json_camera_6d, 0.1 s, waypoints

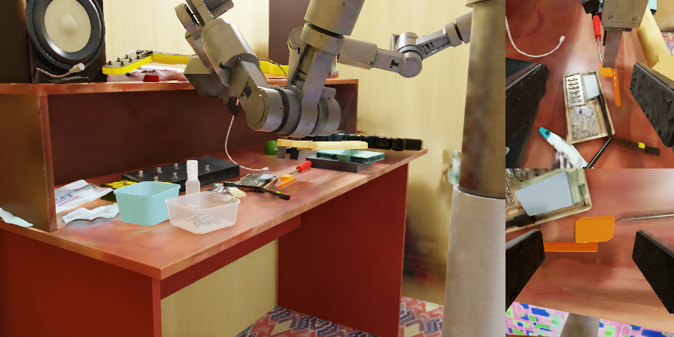R 95 -38 1331, -10 99 3, 52 3 85, 66. L -12 -141 1196, 37 47 80, 88 9 -46, 63. Camera 285, 0 -98 -19
{"right": {"position": [0.095, -0.038, 1.331], "rotation": [-0.846, -0.104, 0.522, 0.523, 0.026, 0.852], "gripper": 0.066}, "left": {"position": [-0.012, -0.141, 1.196], "rotation": [0.288, -0.880, 0.378, 0.883, 0.092, -0.460], "gripper": 0.063}}

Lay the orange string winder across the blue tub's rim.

{"right": {"position": [0.095, -0.032, 1.332], "rotation": [-0.856, -0.101, 0.507, 0.508, 0.018, 0.861], "gripper": 0.066}, "left": {"position": [-0.009, -0.139, 1.198], "rotation": [0.282, -0.880, 0.383, 0.883, 0.082, -0.461], "gripper": 0.064}}
